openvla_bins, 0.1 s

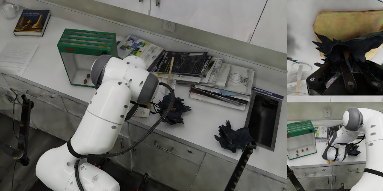R -29 23 1476, 7 13 99, -99 -9 8, 17. Camera 1227, 0 -60 -80

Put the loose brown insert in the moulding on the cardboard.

128 128 128 128 128 128 77
